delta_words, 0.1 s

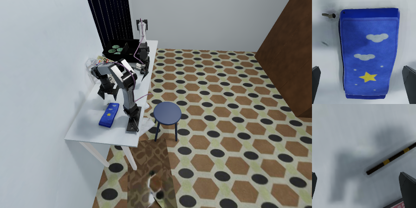R -164 748 882, -36 64 -68, -92 -35 16, 87. L -346 752 666, 1 100 8, 99 0 -14, 86. Camera 846, 0 78 63, 100 0 0

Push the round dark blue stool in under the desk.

R right 36 down 16 near 9 tipaway 4 ccw 5 open 1 L right 0 open 1
